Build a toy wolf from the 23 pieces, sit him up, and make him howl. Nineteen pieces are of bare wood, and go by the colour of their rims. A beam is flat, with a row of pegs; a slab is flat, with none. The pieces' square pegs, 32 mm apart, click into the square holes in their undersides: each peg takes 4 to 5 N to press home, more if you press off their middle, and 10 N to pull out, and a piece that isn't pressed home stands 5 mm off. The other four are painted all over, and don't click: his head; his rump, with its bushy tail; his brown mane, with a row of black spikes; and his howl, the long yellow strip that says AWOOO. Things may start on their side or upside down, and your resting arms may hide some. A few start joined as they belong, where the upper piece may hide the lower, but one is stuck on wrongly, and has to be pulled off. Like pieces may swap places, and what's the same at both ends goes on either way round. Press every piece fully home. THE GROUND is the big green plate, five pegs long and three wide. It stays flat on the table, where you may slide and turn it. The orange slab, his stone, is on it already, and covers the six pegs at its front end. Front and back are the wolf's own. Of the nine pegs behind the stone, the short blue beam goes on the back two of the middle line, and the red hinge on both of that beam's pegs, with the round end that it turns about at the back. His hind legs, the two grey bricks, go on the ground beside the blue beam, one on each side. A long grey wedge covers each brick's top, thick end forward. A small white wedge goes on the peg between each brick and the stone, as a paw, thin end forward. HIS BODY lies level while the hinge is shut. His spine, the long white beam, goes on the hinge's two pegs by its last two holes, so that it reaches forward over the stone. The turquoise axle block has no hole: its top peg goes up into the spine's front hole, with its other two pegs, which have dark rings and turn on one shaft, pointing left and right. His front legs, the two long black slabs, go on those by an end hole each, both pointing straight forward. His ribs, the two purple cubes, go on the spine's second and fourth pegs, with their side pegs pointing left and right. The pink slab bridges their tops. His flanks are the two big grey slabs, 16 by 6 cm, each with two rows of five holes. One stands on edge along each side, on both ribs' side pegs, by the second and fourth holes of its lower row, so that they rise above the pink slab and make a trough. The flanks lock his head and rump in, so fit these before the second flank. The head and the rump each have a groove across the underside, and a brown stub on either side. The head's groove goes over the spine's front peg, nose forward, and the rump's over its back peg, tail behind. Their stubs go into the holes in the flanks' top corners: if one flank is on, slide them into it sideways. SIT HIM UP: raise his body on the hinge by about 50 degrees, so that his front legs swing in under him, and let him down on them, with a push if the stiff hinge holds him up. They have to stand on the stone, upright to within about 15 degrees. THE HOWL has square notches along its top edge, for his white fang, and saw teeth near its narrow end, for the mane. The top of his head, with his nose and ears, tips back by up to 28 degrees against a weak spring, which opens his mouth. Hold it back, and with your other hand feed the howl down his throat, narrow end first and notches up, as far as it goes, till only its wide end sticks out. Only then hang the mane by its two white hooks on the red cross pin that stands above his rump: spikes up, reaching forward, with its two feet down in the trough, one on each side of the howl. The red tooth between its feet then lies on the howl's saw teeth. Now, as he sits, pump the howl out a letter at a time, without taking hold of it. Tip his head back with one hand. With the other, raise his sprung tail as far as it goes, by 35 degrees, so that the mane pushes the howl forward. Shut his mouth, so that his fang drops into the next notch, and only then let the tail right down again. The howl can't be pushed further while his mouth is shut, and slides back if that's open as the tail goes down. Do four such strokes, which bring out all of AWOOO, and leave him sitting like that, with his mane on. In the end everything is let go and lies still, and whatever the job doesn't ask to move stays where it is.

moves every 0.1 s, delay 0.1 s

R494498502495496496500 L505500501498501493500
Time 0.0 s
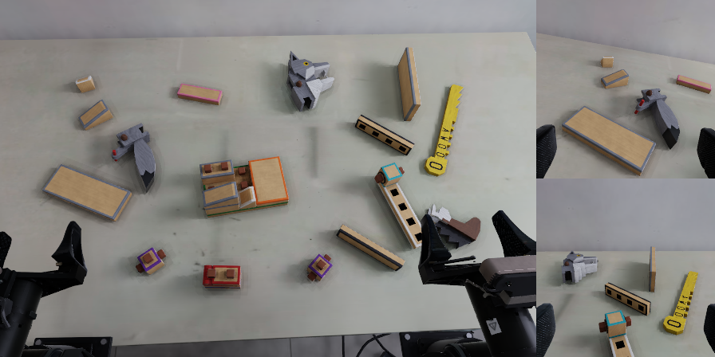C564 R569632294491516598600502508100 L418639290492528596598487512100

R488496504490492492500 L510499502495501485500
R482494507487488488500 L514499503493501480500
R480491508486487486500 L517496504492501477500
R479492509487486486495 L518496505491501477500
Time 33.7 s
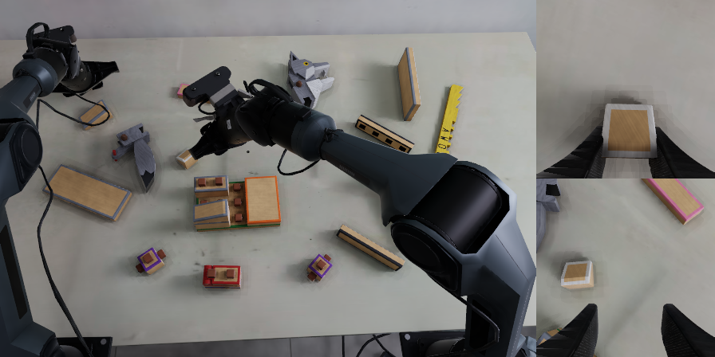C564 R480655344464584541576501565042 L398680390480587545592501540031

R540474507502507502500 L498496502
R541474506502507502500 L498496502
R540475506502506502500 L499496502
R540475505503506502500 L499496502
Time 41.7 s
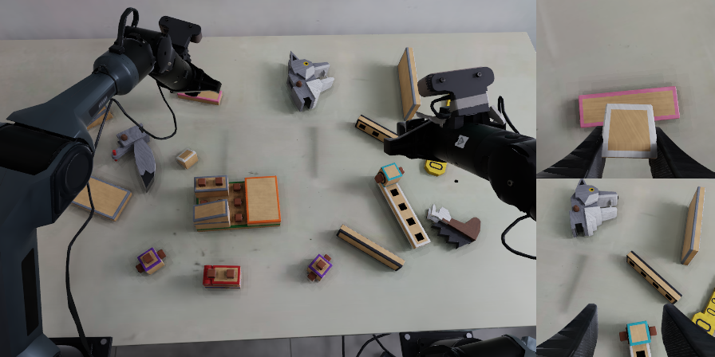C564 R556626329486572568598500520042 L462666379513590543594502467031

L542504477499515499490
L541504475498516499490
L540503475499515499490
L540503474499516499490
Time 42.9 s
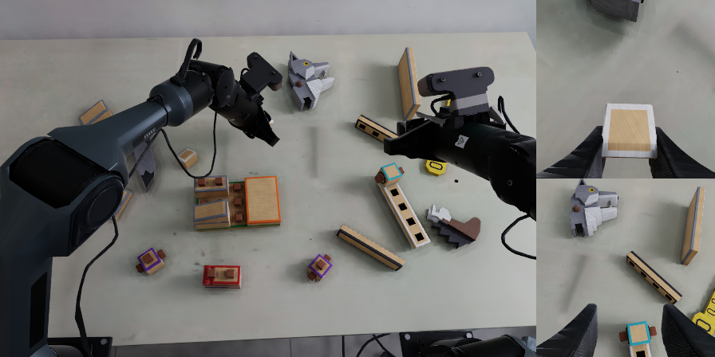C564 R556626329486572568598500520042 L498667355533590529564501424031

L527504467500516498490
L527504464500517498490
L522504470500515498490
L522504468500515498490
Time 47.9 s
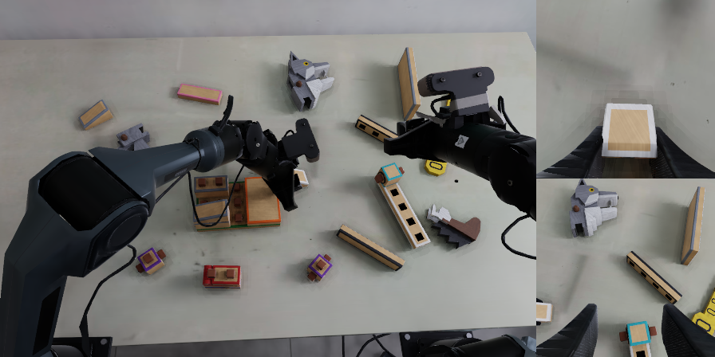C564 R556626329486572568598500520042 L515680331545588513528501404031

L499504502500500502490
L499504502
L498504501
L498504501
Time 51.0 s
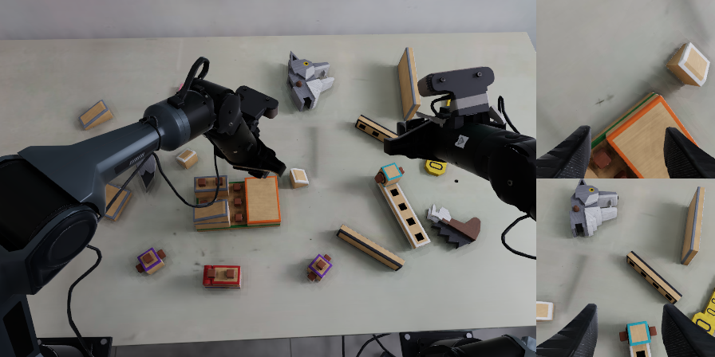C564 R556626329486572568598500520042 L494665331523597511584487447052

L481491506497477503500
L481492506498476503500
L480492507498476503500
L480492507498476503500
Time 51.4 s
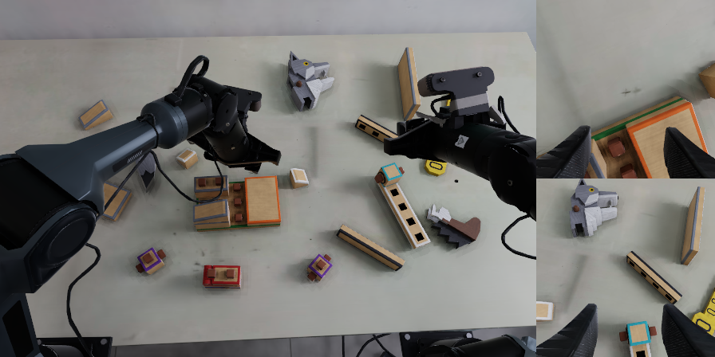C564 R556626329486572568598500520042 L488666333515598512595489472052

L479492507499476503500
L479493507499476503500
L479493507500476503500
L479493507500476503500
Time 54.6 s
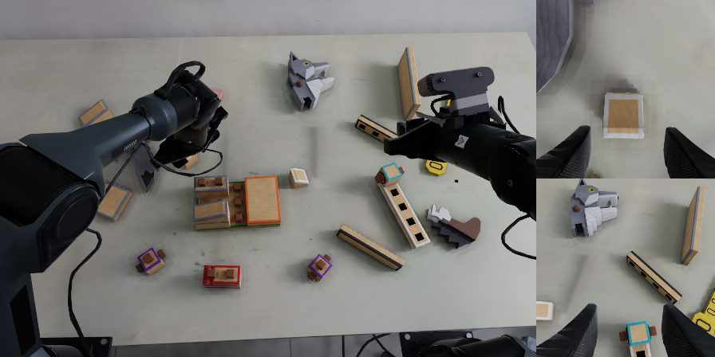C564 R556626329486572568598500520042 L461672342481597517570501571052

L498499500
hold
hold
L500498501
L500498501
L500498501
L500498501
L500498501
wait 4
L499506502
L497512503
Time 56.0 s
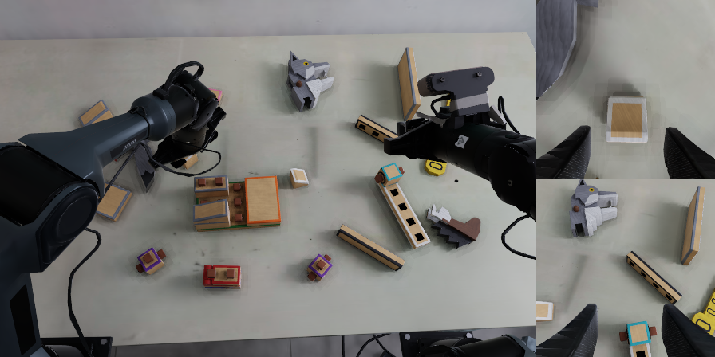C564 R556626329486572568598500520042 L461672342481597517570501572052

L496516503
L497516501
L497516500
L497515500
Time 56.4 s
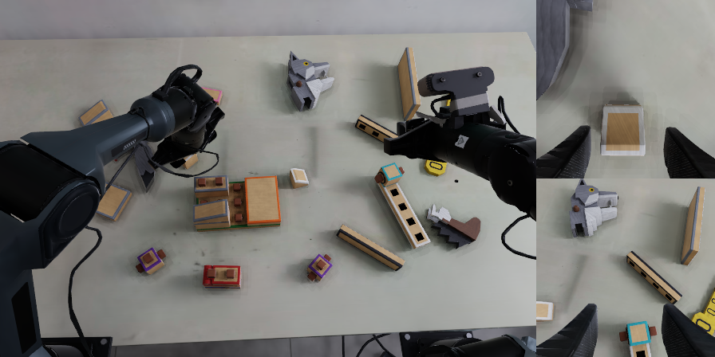C564 R556626329486572568598500520042 L460674343482597518570500571052

L497515500
L497513499
L497513499
L497513499
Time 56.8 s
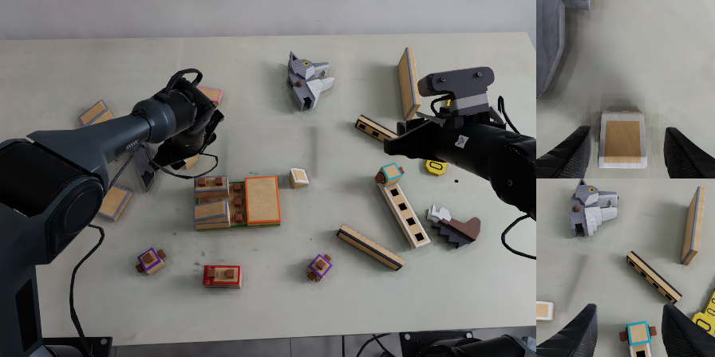C564 R556626329486572568598500520042 L459677344482597518570500571052

L498513499
L498510499
L499508498
L499507498499499500460
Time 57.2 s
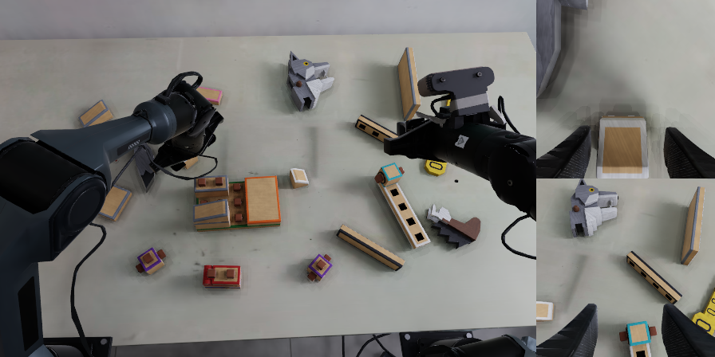C564 R556626329486572568598500520042 L459679344482597518570500571052

L499506498499499500460
L499506498499499501462
L499506498498500501470
L499506497498500501470
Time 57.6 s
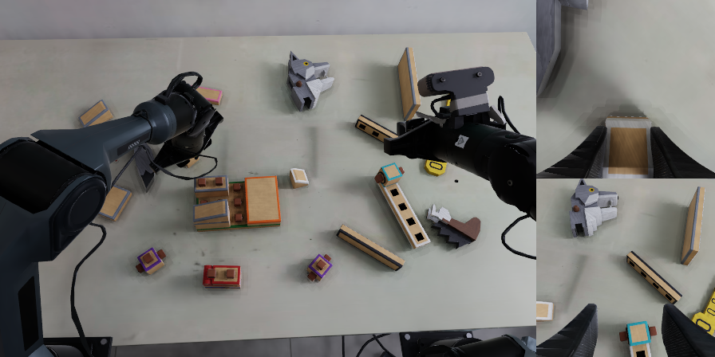C564 R556626329486572568598500520042 L459679344482597519569499572030

L499506497498500501470
L499506498
L499506498
L499506497
L499506498
L499506498
L499506497
L499506498
L499506498
L499506497
L499506497
L499506498
L499506497
L499506497
L499506498
L499506498
L499506497
L499506498
L499506497
L499506497
L499506498
L499506497
L499506497
L499506498
L499506498
L499506497
L498483498
L498459498499500501490
L501447496499504501490
L504444494498509500490
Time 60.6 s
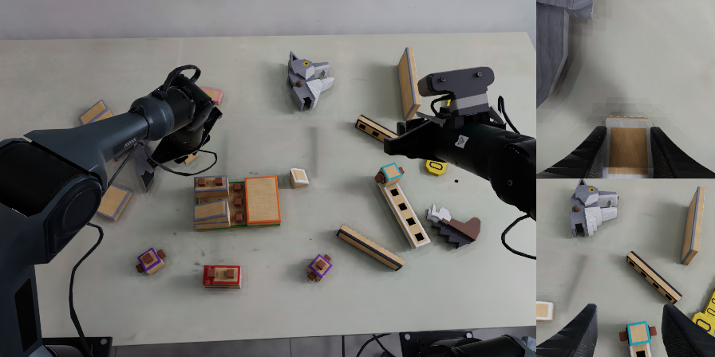C564 R556626329486572568598500520042 L458673345481596519570500572030

L507462491495515500490
L509478489493520501490
L511489488493522501490
L511492489493523500490
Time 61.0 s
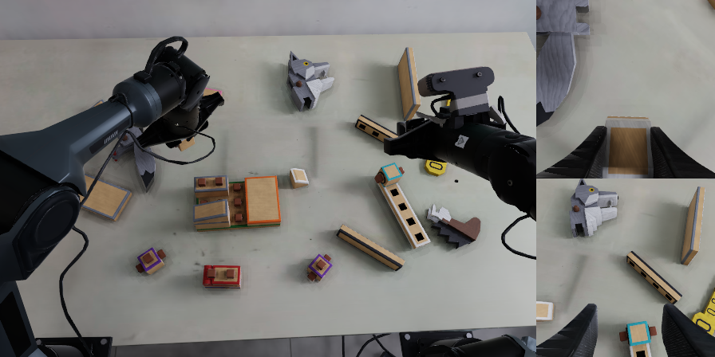C564 R556626329486572568598500520042 L460661344483597519581503559030

L512493490494523500490
L513493489494524500490
L514494490495524500490
L514495490495524499490
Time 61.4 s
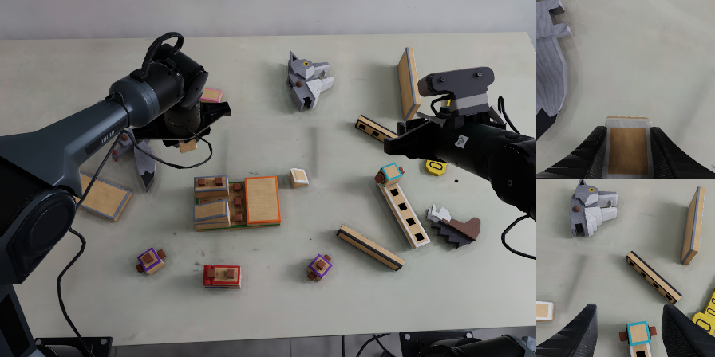C564 R556626329486572568598500520042 L462660342488598516594506533030

L514496490495524499490
L514497489495524499490
L515497489496525499490
L515498489496525499490
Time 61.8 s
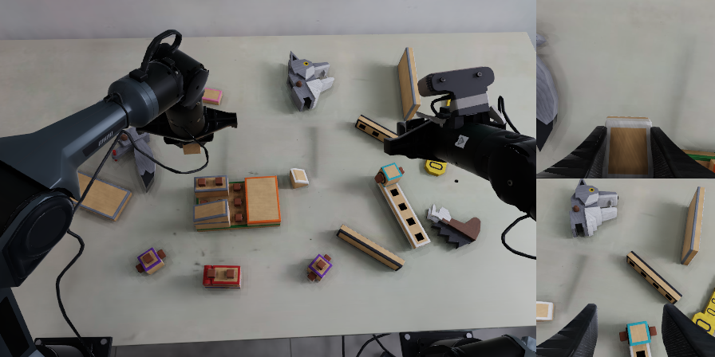C564 R556626329486572568598500520042 L465659340492598515599507511030

L515499488496525499490
L514499488496524499490
L514499488496524498490
L515499489497524498490
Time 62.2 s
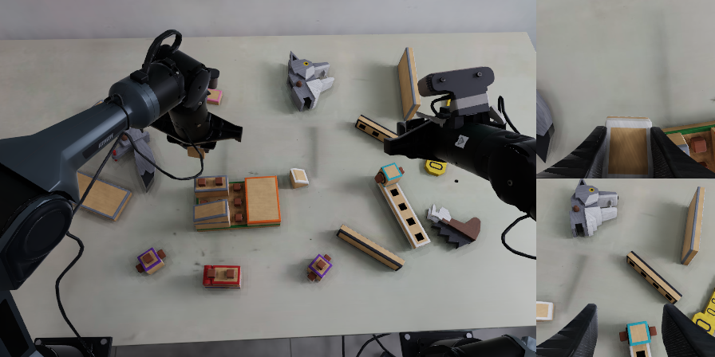C564 R556626329486572568598500520042 L469659338496599513598506480030

L515500489497525498490
L516500489498525498490
L516499489498525497490
L517499490499525497490
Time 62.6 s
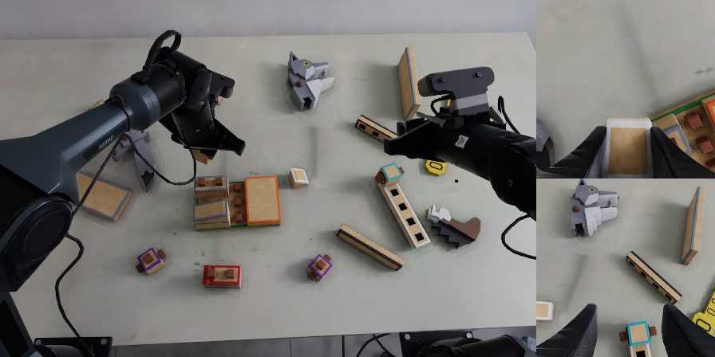C564 R556626329486572568598500520042 L472659336500599510591504458030

L517499490500525496490
L517499491500525496490
L517498491500524496490
L517498491500524496490
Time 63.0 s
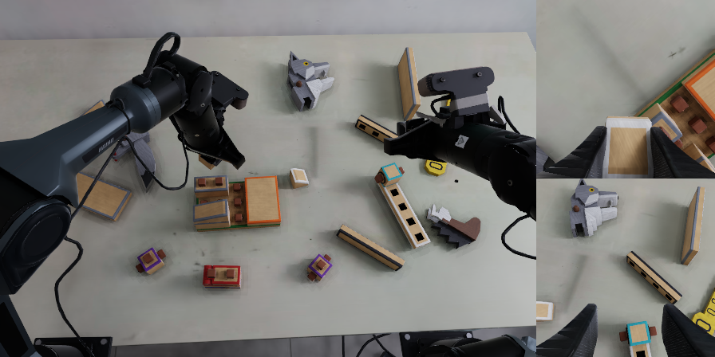C564 R556626329486572568598500520042 L475659333505599509576502435030

L518498490500524496490
L518498490501525496490
L518498490501525496490
L517498490501525495490
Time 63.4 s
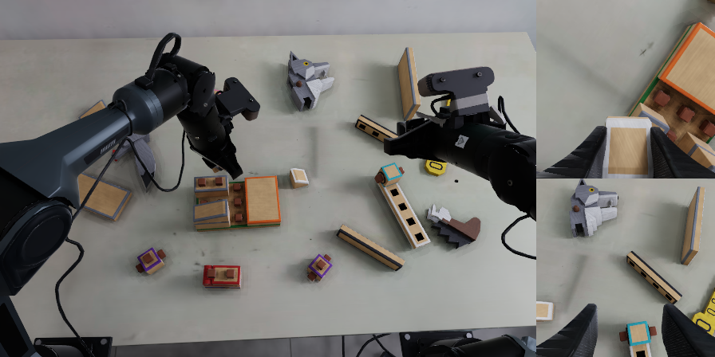C564 R556626329486572568598500520042 L479659331510599507556500417030

L517499489501524495490
L517499489502524495490
L517499489502524495490
L517499489502525495490
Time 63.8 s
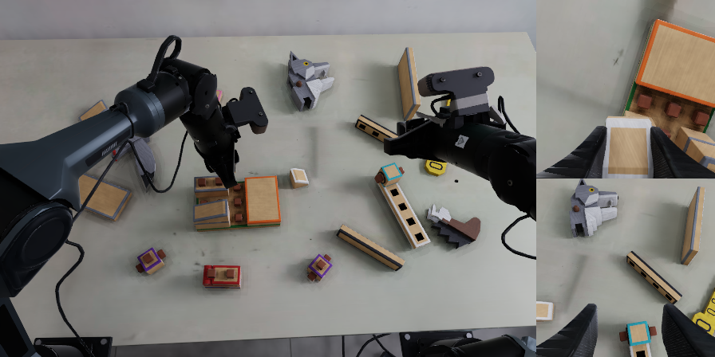C564 R556626329486572568598500520042 L483660329516599504529499404030

L514503491502518495490
L511507493501512496490
L509509495500506497490
L509509495500504497490
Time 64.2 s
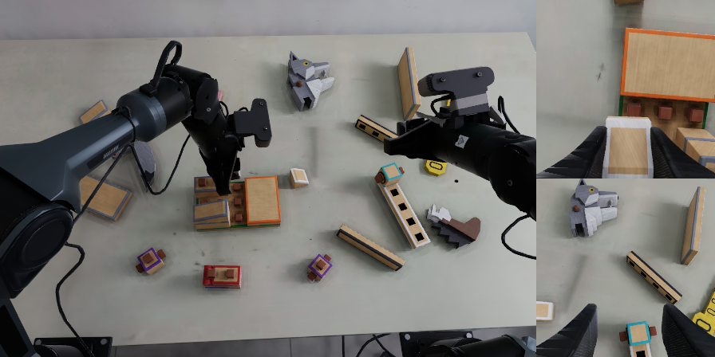C564 R556626329486572568598500520042 L485661327520598503513501401030

L508510495499504498490
L508511495499504498490
L507512495499503498490
L507512494498503499490
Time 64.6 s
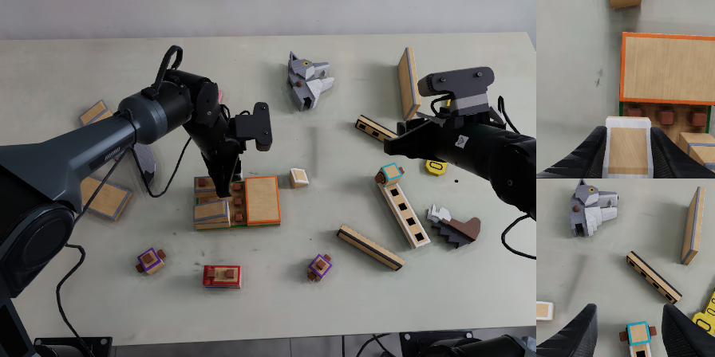C564 R556626329486572568598500520042 L486663327521598504510502401030

L506510495
L506507495
L506505495
L506504496
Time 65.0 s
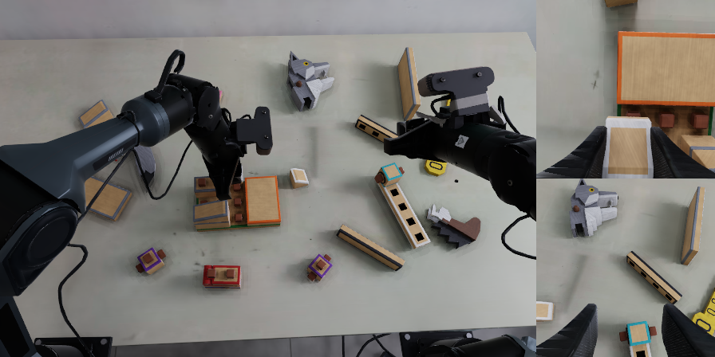C564 R556626329486572568598500520042 L486664327521598503508501400030

L506504496
L505504496
L505504496
L505504496
L505504496
L505504495
L505503496
L503502497
L502502498
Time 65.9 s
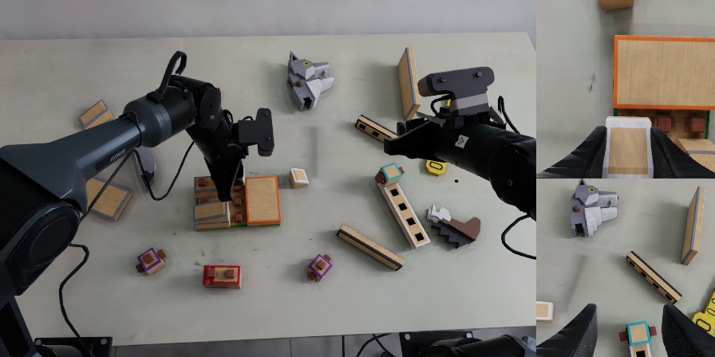C564 R556626329486572568598500520042 L487665326522598502508500400030

L502502498
L502502498
L502502499
L501502499
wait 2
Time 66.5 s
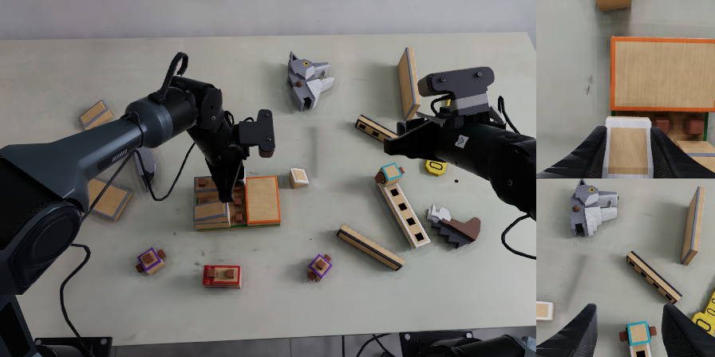C564 R556626329486572568598500520042 L488665326522598501508500400030

hold
L501502499501499501490
L501503499
L501504499
L499503500
L498503501
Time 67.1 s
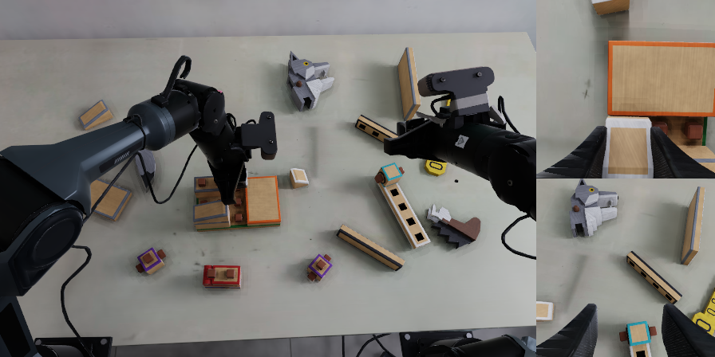C564 R556626329486572568598500520042 L488666325522598502508500400030

L498503501
L498504500
L498504500
L496504501
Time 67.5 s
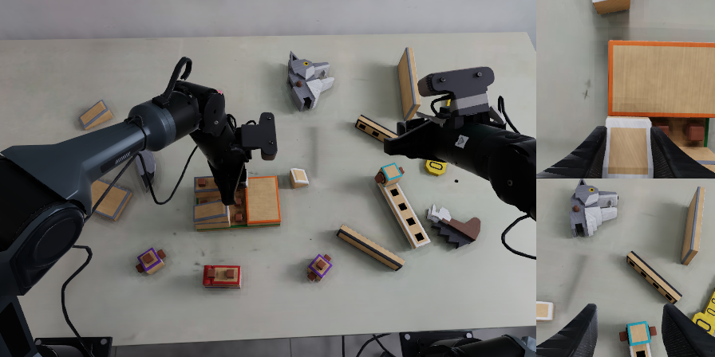C564 R556626329486572568598500520042 L488667325522598502508500400030

L495504502
L495503502
L496503501
L496504501
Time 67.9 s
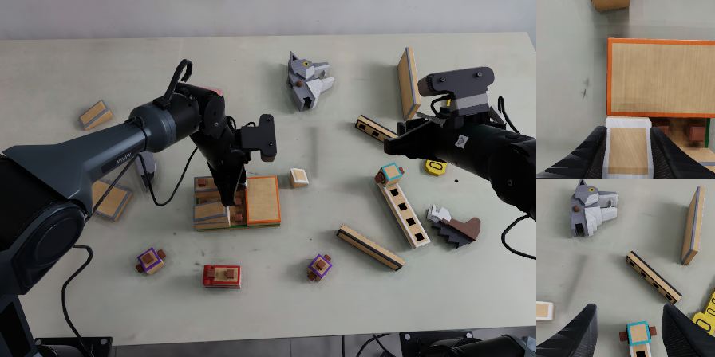C564 R556626329486572568598500520042 L488668325522598502508500400030

L496504501
L496505501
L496505501
L496505502
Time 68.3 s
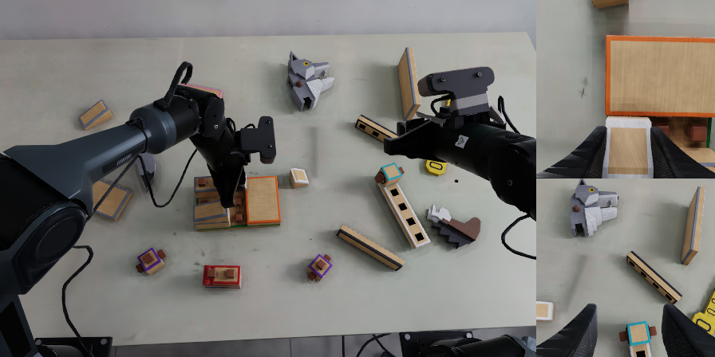C564 R556626329486572568598500519042 L488669325521598502508500400030

L497505502
L497505502
L497504502
L497503502
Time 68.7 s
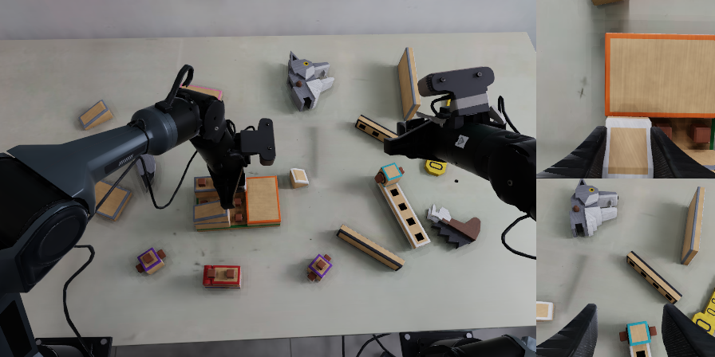C564 R556626329486572568598500519042 L488670325521598502508501400030

L497503501
L497503501
L497503501
L498503502
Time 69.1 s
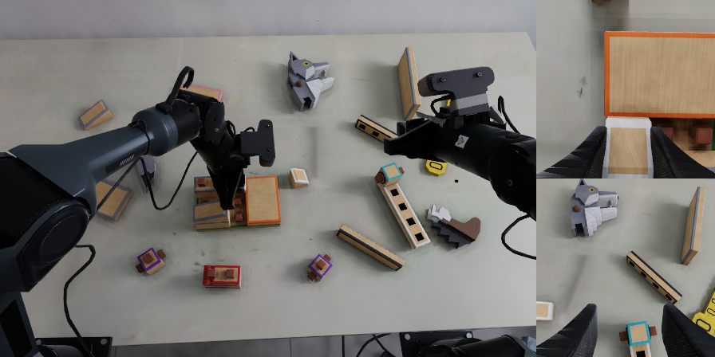C564 R556626329486572568598500519042 L488671325521598502508501400030

L498503502
L498503502
L498504502
L498504502
L498505502
L498506502500499499490
L499506502
L499507502501499498490
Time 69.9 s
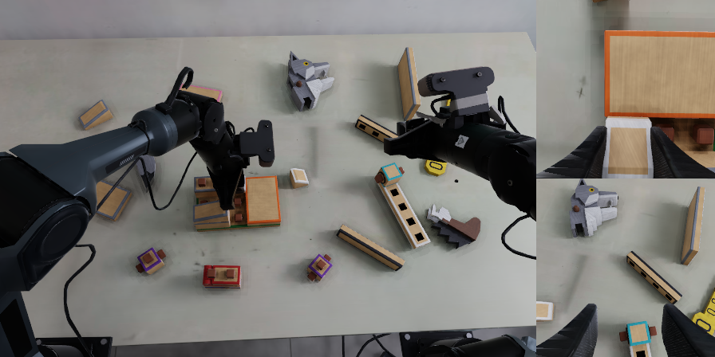C564 R556626329486572568598500519042 L487671325522598502508501400030

L499507502
L499507502
L499505501
L499502500
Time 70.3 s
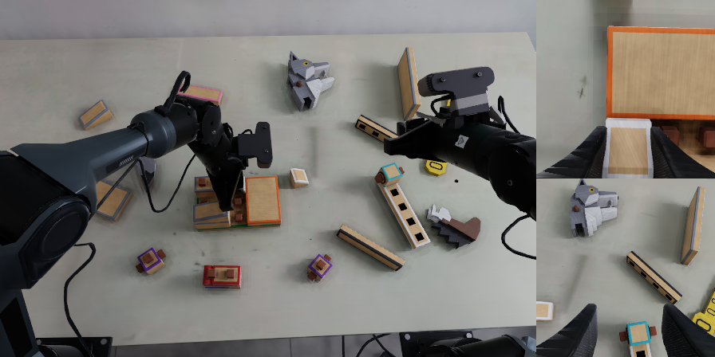C564 R556626329486572568598500519042 L487673326523597503508501400030

hold
hold
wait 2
L499503500499500498490
L500505499499500496490
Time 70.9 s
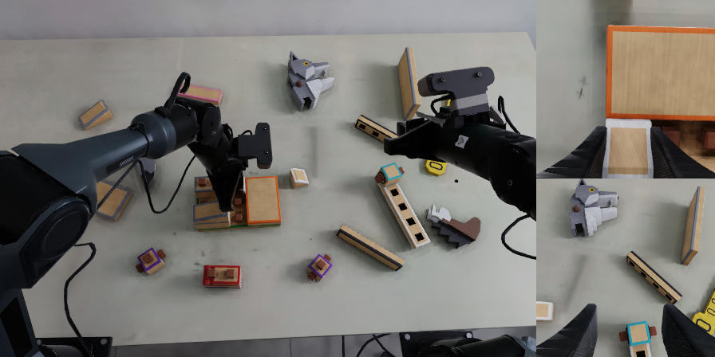C564 R556626329486572568598500519042 L487674326523597503508501400030

L499507498
L498509496498500499490
L497509496
L497510495498500502490
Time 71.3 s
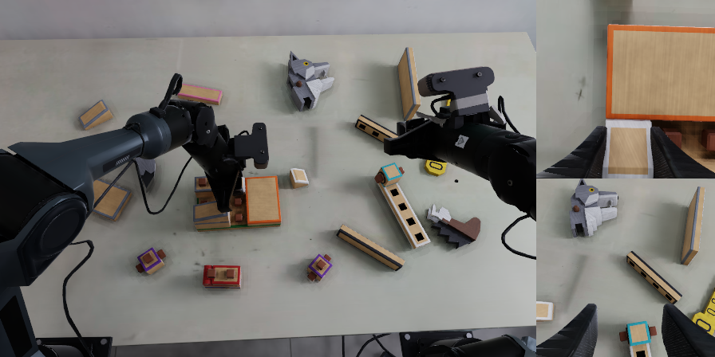C564 R556626329486572568598500519042 L487674326527596503509501400030

L496512494497500503490
L495513493497500503490
L495515492496501503490
L494516491496501504490
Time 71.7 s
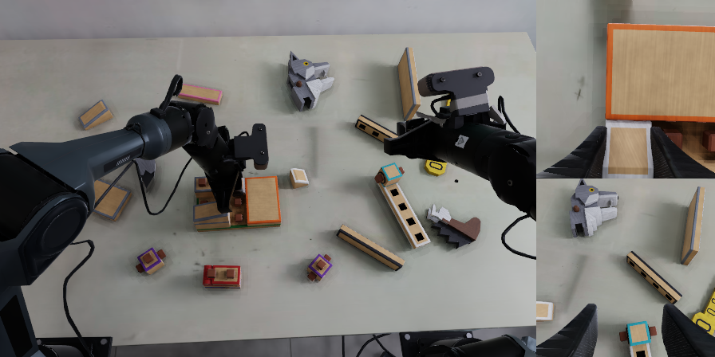C564 R556626329486572568598500519042 L487675326527596503509501400030

L493516491495501504490
L493519489495501504490
L493521487494501504490
L493522486494501505490
L492524485493501505490
L491527484493501505490
L491528483493501506490
L490530482492501506490
L490531482492501506490
L490532482492502506490
L489534481492501507490
L500500500500500500490
hold
L498505497
L498505497
L500500499
L501496501
L501496501
L501497501
L501497501
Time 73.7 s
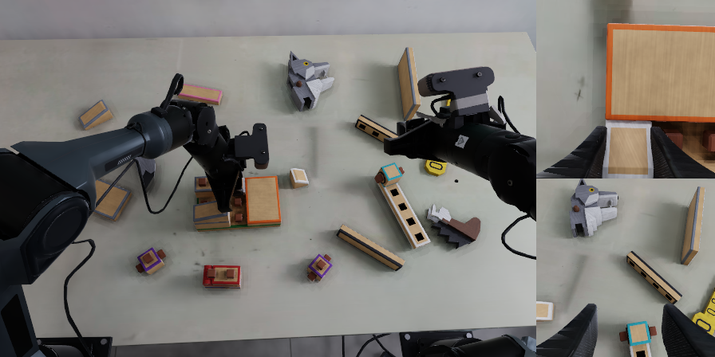C564 R556626329486572568598500519042 L487675326526596502509500400031

L501497501
L501497501
L501497501
L501497501
L501497501
L500497500
